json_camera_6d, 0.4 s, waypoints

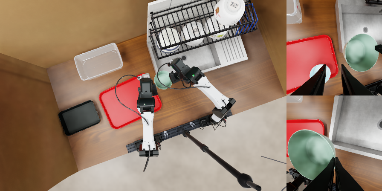R 182 -123 1093, -26 -7 96, 89 -41 21, 3. L 33 -55 1050, 10 -40 91, 96 -19 -19, 31. Camera 1306, -1 -5 -100
{"right": {"position": [0.182, -0.123, 1.093], "rotation": [-0.376, -0.911, -0.167, 0.889, -0.406, 0.212], "gripper": 0.003}, "left": {"position": [0.033, -0.055, 1.050], "rotation": [-0.243, -0.900, -0.363, 0.965, -0.186, -0.186], "gripper": 0.031}}

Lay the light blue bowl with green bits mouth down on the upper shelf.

{"right": {"position": [0.244, -0.174, 1.032], "rotation": [-0.523, -0.756, -0.393, 0.845, -0.521, -0.122], "gripper": 0.001}, "left": {"position": [-0.013, 0.028, 1.138], "rotation": [-0.290, -0.893, -0.344, 0.953, -0.237, -0.187], "gripper": 0.032}}
